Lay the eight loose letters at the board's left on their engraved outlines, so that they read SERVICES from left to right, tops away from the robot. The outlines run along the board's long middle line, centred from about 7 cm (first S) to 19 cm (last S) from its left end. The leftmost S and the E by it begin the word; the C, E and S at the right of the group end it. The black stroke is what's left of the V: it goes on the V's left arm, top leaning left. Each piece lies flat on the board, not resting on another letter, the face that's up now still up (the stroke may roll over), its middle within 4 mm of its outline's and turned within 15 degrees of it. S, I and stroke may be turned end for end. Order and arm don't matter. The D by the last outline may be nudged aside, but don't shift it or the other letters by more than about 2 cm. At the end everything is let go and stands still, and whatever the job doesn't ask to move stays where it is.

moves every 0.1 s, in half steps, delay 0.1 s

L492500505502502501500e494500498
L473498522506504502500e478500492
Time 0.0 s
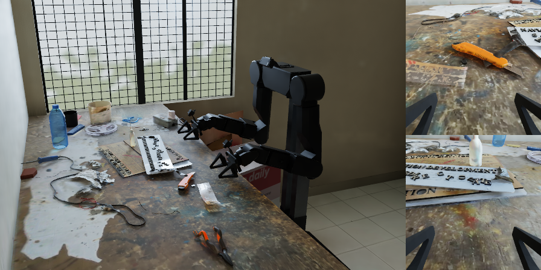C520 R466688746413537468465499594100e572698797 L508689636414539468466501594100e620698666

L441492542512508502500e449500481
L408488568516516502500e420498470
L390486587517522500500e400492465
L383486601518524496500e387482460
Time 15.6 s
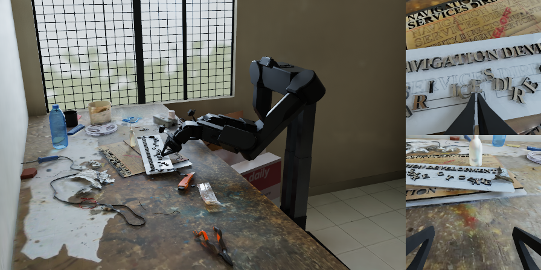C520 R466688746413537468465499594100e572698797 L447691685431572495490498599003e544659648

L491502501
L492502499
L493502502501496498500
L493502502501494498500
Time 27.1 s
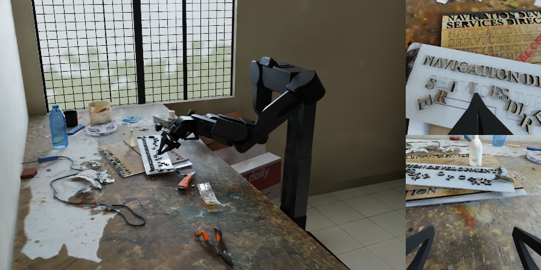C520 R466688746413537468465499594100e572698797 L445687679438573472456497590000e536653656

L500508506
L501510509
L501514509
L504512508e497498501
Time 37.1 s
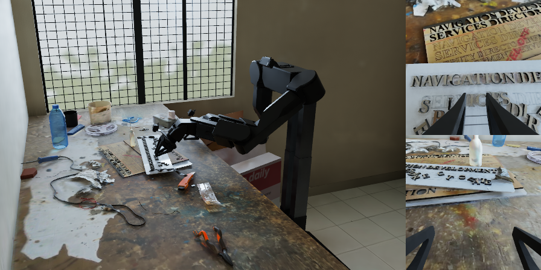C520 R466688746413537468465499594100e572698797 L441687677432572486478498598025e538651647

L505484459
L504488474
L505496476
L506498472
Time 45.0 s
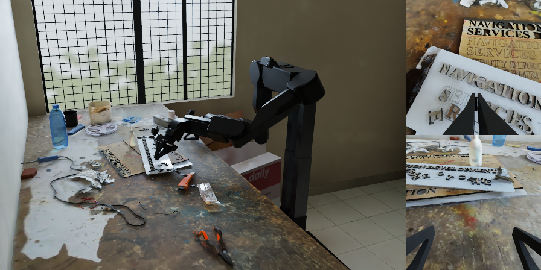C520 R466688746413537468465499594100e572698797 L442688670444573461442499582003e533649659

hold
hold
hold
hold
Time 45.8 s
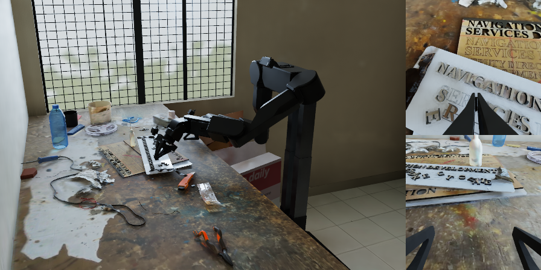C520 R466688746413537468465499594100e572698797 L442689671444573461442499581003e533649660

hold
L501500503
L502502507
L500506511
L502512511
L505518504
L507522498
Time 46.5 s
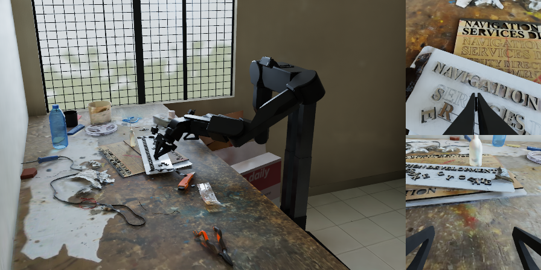C520 R466688746413537468465499594100e572698797 L441689673443573461442499582003e532649661

L506520496
L506518496
L505512498
L504510500e500496496
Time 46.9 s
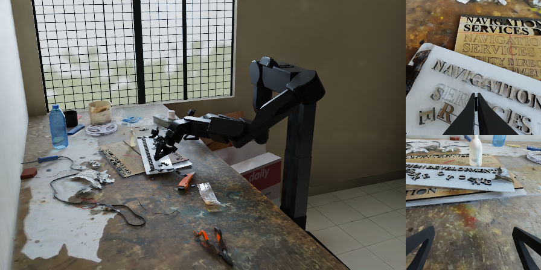C520 R466688746413537468465499594100e572698797 L442691672444573461442499581003e533651662

L504508500
L503504497
L502502494
L503502493
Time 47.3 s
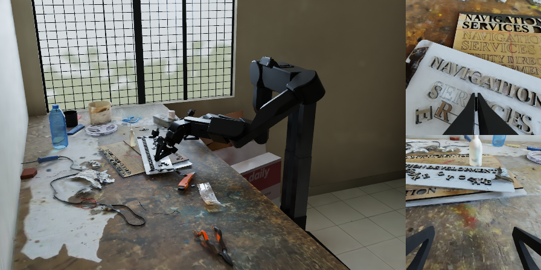C520 R466688746413537468465499594100e572698797 L442692673443573461442499582003e533651662

L502502494
hold
hold
hold
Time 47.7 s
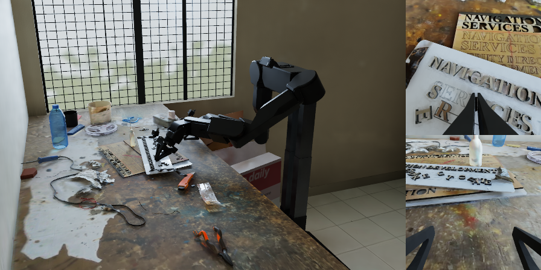C520 R466688746413537468465499594100e572698797 L442692673443572461442499582003e533651662

hold
L501500498500498500497
hold
L501498498502496501497
L501498498
L498498499
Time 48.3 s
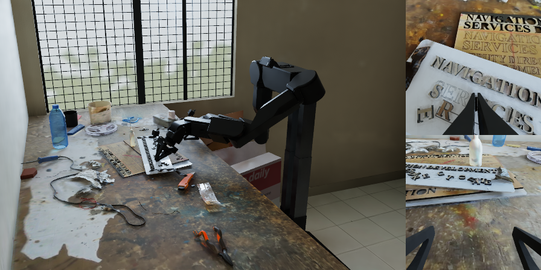C520 R466688746413537468465499594100e572698797 L442692673444573460441499581003e533650662

hold
L501500498
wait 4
L500500500500498500497
L497498501
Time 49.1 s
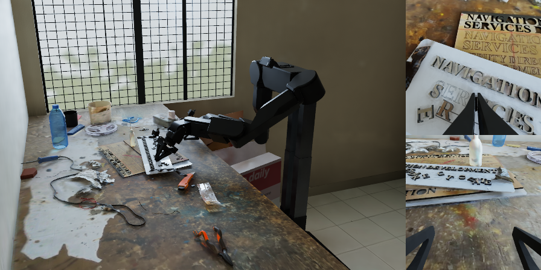C520 R466688746413537468465499594100e572698797 L442692672444573460441499581003e533650662

hold
L499498497
L499498497500496500497
L497496497
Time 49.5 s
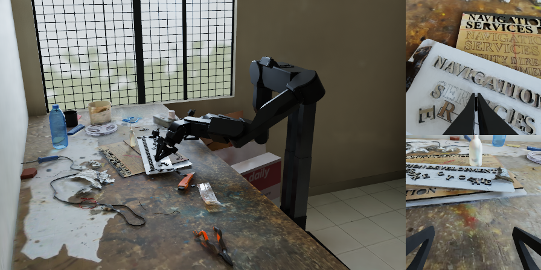C520 R466688746413537468465499594100e572698797 L442692672445573460440499580003e533650662

L498496499
L497496503
L496496505
L497496503
L499496504e493488502
L499496504e493488502
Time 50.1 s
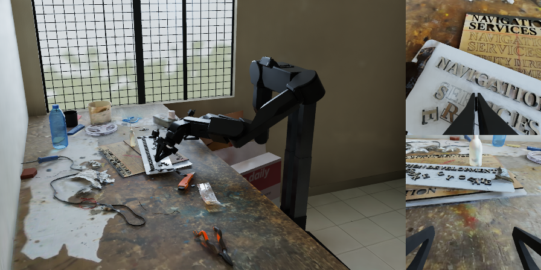C520 R466688746413537468465499594100e572698797 L442692671445573459439498579003e533650662

L497494501
hold
hold
hold
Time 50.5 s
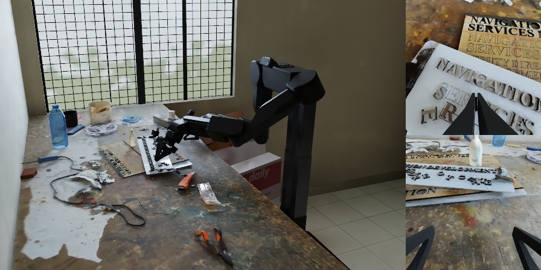C520 R466688746413537468465499594100e572698797 L442691671445573459439498579003e532649662

hold
hold
hold
hold
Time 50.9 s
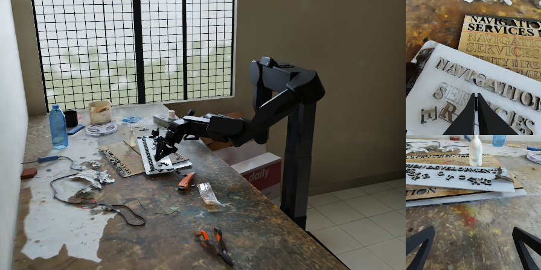C520 R466688746413537468465499594100e572698797 L442691671445573459439498579003e532649662

hold
hold
L497498501500500500514
L498500499500500500507
hold
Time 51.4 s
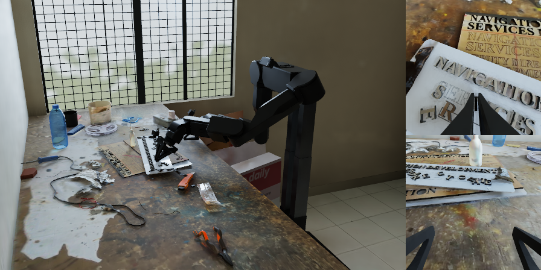C520 R466688746413537468465499594100e572698797 L442692672445573459439498579009e532649662

hold
hold
hold
hold
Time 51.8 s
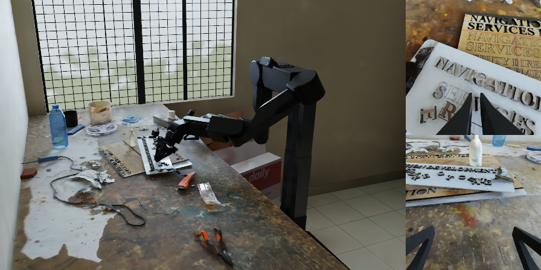C520 R466688746413537468465499594100e572698797 L442692671445573459439498579010e532649662

L496492499
L494486498499500502500
L493482497
L492482499499500504500
L494484500
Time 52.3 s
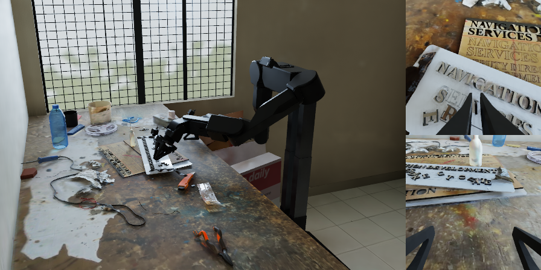C520 R466688746413537468465499594100e572698797 L441689671445572458439498579010e531648662

L496488500
L499484497499506502500
L503478493501510503500
L511480489501522503500
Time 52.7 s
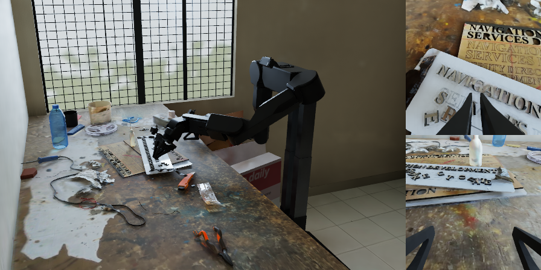C520 R466688746413537468465499594100e572698797 L440687671444572460440498580010e532647660

L517484478499528502500
L524492477499532502500e534500415
L526498486500538500500e539500419
L526496488497536501500
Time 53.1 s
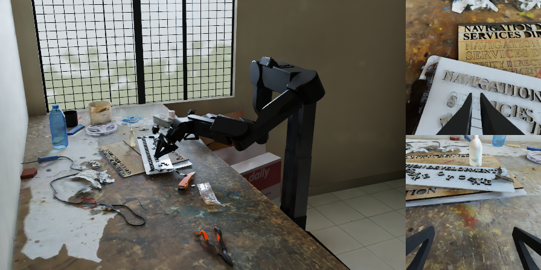C520 R466688746413537468465499594100e572698797 L443686668437573473458497591010e536646647

L525498490500530500500
L520506497500518500500
L519516501501512498500
L519522507501514498500
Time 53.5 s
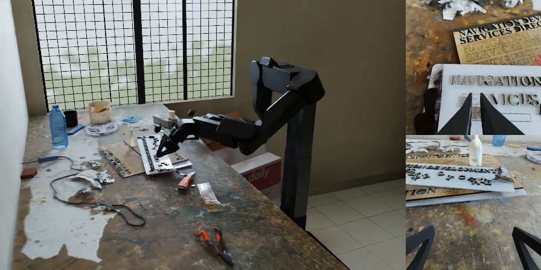C520 R466688746413537468465499594100e572698797 L445683665432572483474498597010e542646637

L517520500501508498500
L514522497
L509522504
L508522507
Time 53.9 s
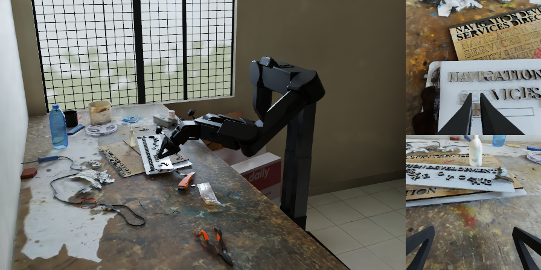C520 R466688746413537468465499594100e572698797 L446685665432572486478498597010e544647635

L508522507
L507520509
L508520507
L509520505
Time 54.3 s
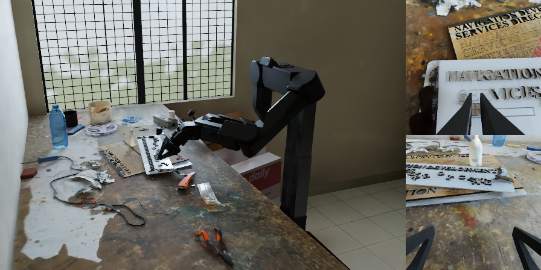C520 R466688746413537468465499594100e572698797 L446686665431572486478498598010e544647635

L507516503
L507516503
L506512502
L502506501
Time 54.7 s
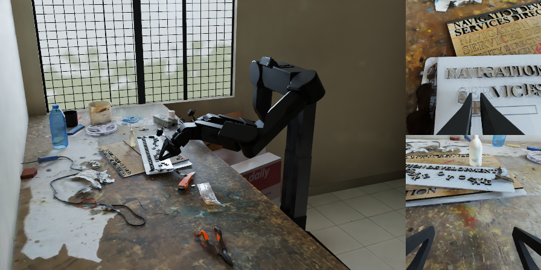C520 R466688746413537468465499594100e572698797 L447688666432572487478498598010e544648635

hold
hold
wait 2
L500502504500500500513
L502502507500500500513
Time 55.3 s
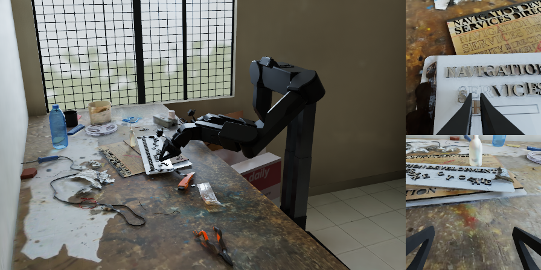C520 R466688746413537468465499594100e572698797 L447689666432572487478498598013e544648635

L503506510500500500507
L502508511
L502510511
L502510511
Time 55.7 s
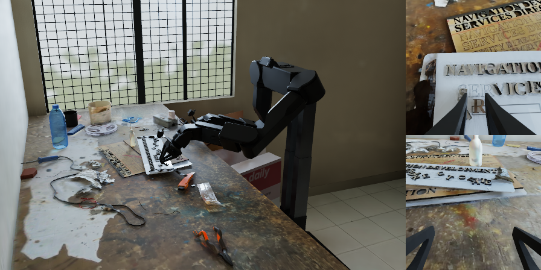C520 R466688746413537468465499594100e572698797 L448690666433573486478498598022e545649636

L500510511
L501508509
L499504508
L499502508
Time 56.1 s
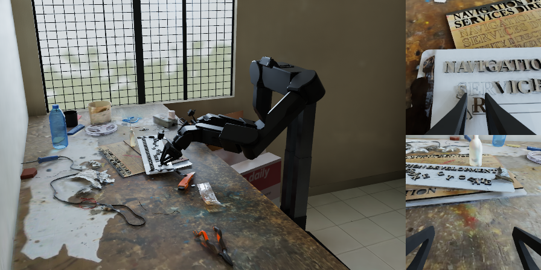C520 R466688746413537468465499594100e572698797 L448692666433573486478498597022e545650636

L499500508
L499500508
L499500508
L499500508
L499500508
L500500506
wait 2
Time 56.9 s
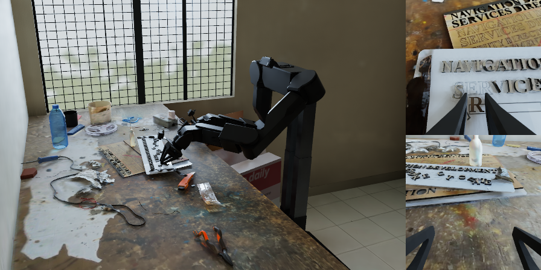C520 R466688746413537468465499594100e572698797 L448692667433573487478498598022e545650636

hold
L500500500500500500487
L500500500500500500487
L500500500500500500494
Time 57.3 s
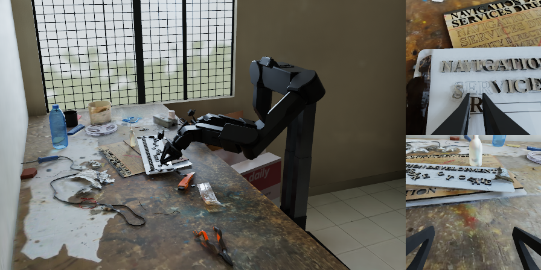C520 R466688746413537468465499594100e572698797 L448692667433573487478498598015e545650636

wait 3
L496494499499500502506
L493486497
L489478496499500504500
L485470494498500506500
L484470496
L482466496498498506500
L482464496
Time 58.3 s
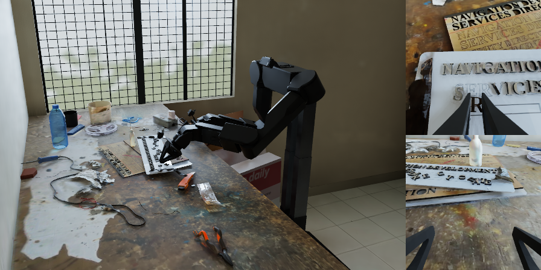C520 R466688746413537468465499594100e572698797 L447690666432572486478498598014e544650636

L482462496501498503500
L478468496502498501500
L475476499501496498500
L478486500
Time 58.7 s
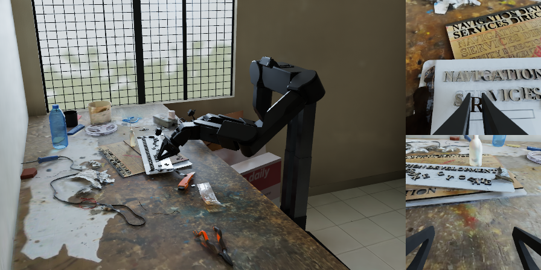C520 R466688746413537468465499594100e572698797 L445687666432572485477498597014e543648637

L480492501
L488500498
L491502495
L494500498
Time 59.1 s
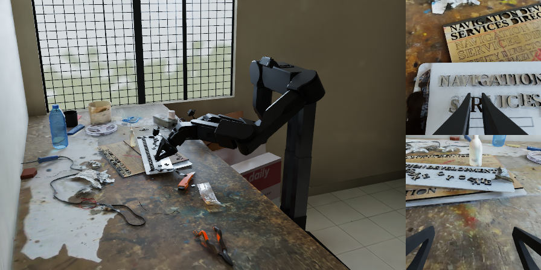C520 R466688746413537468465499594100e572698797 L443688667433573484476499597014e540647640

L495498502
L497500503
L497500503
hold
